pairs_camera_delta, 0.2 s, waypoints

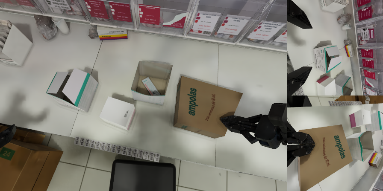R 298 96 591, -53 -7 85, 54 -79 27, 0. L -435 67 517, 36 -49 79, 89 42 -14, 103. Camera 704, -1 -34 -94

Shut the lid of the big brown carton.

R: position x=+1 y=+4 z=+5 rotation rx=-0.4 ry=+0.0 rz=+0.1
